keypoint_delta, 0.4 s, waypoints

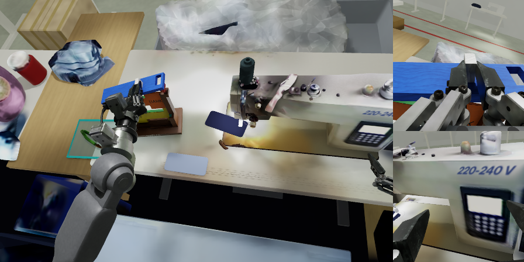R 356 649 239, -17 27 95, 99 1 17, 88. L -278 604 480, 5 14 99, 97 -25 -1, 12. Camera 870, -15 88 45, 99 16 0

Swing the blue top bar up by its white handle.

L473464500494494500522499499
